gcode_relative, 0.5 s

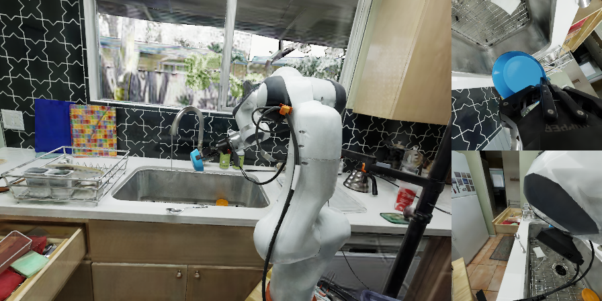R 573 -207 174, 64 61 -47, -41 78 46, 3. Camera -113 492 505, 58 -77 -28, -77 -63 10

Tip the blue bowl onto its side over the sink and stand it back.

G91 G1 X-4.2 Y-7.7 Z8.4 A16.9 B-9.4 C-1.3 S0.1
